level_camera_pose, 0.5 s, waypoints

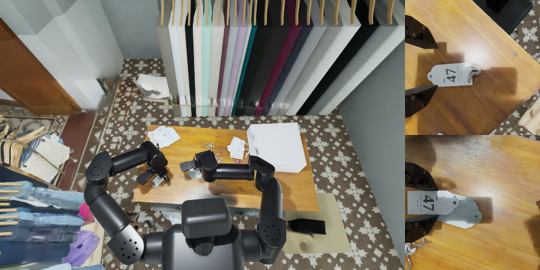R 9 1242 388, 0 100 0, -28 0 96, 43. L -231 1247 362, 1 100 1, -66 0 75, 66. Camera 1285, 0 89 46, 100 -1 0
R502811347500600500472500596043 L442812340501600501434500575066

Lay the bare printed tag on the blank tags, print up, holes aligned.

R499811347501600500484500599039 L439812340501600501431500572065
